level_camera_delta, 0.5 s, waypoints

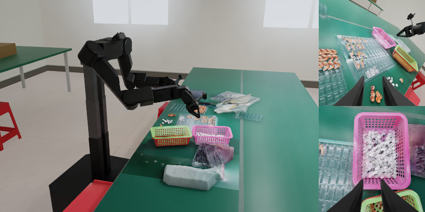R 230 667 1667, 51 86 -6, -10 -1 -100, 28. L 150 665 2121, 48 25 -84, -64 -55 -54, 29. Camera 815, 0 34 94, 100 0 0

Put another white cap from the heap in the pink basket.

R498501498500500500502 L500500500500500500501
